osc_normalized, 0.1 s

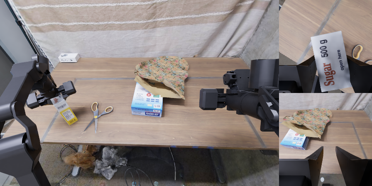R 350 -248 283, 77 1 -64, 0 -100 -1, 26. L 442 420 144, 25 17 -95, 52 -85 -1, 44. Camera 28 9 644, 68 4 -73, 2 -100 -3

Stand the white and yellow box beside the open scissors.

[0.000, 0.000, 0.000, 0.000, 0.000, 0.000, 0.38, -0.001, -0.002, -0.002, 0.000, 0.000, 0.000, 0.12]
